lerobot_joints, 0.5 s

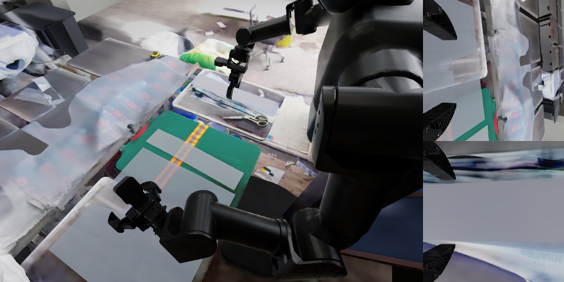R joints -31 -58 46 -70 -89 62 -21, 360 -454 10, 5 0 -100, -10 -100 0, 105. L joints 9 11 17 -117 -8 46 -38, 480 334 166, 79 -22 -57, -28 -96 -1, 105. Camera 146 478 799, 21 -57 -79, -94 -35 1
{"right_j1.pos": -30.7, "right_j2.pos": -57.7, "right_j3.pos": 45.8, "right_j4.pos": -70.4, "right_j5.pos": -89.0, "right_j6.pos": 61.7, "right_j7.pos": -20.6, "right_grip.pos": 100, "left_j1.pos": 8.7, "left_j2.pos": 11.3, "left_j3.pos": 17.1, "left_j4.pos": -117.0, "left_j5.pos": -7.6, "left_j6.pos": 45.8, "left_j7.pos": -38.0, "left_grip.pos": 100}

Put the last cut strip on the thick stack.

{"right_j1.pos": -29.5, "right_j2.pos": -62.1, "right_j3.pos": 42.2, "right_j4.pos": -77.8, "right_j5.pos": -99.1, "right_j6.pos": 64.7, "right_j7.pos": -29.8, "right_grip.pos": 100, "left_j1.pos": 8.7, "left_j2.pos": 11.3, "left_j3.pos": 17.1, "left_j4.pos": -117.0, "left_j5.pos": -7.6, "left_j6.pos": 45.8, "left_j7.pos": -38.0, "left_grip.pos": 100}
